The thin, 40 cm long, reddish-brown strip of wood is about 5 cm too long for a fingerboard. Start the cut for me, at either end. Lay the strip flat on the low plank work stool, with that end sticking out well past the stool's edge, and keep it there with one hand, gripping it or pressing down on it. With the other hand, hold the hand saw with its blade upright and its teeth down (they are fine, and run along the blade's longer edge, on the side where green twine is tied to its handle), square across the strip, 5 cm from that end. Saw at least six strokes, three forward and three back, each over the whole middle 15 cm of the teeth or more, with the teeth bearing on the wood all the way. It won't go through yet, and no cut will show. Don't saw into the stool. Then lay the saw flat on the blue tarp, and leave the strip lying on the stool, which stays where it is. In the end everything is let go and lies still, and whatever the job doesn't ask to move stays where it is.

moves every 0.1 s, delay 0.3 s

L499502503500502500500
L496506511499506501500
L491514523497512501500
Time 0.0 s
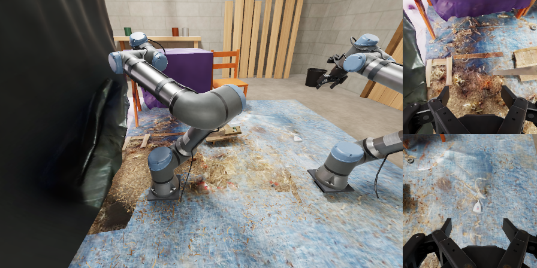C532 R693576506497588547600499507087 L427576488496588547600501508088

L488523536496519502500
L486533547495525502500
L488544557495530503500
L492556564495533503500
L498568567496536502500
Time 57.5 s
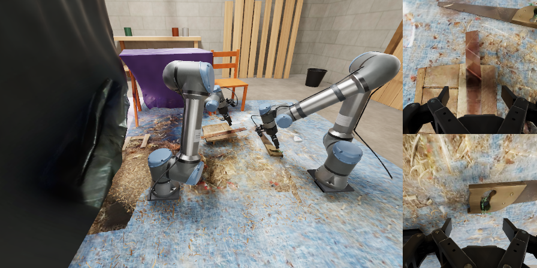C532 R631669478543590497507500600087 L553653528540591514528503404088

hold
hold
hold
hold
hold
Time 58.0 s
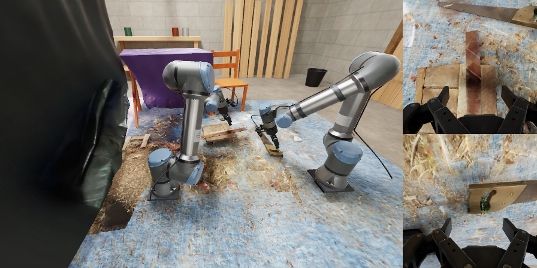C532 R631669478543590497507500600087 L553653528540591514528503404088

done
